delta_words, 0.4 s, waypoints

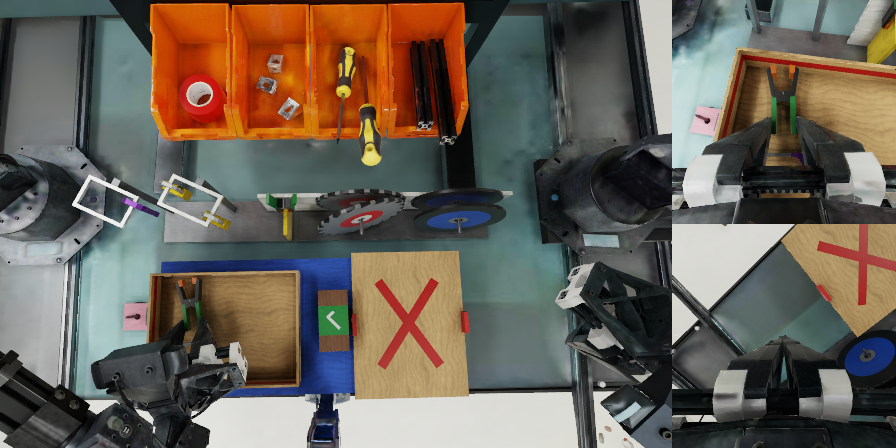R 278 443 -57, -17 97 -20, -76 0 65, 0. L -193 566 -55, -13 71 69, 98 0 19, 24. Camera 682, 2 99 16, 100 -2 0

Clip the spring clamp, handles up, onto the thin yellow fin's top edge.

R right 0 tipaway 0 L left 3 up 90 away 27 tipnear 14 cw 1 tipright 1 close 24
